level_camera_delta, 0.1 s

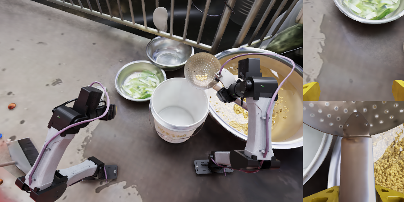R 310 621 416, -6 87 50, 82 -23 52, 30. L -228 638 355, 8 78 62, 99 0 -13, 71. Camera 896, -2 85 52, 100 3 0

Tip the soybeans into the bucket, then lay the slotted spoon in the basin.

R482485509511496485470 L500500500500500500501
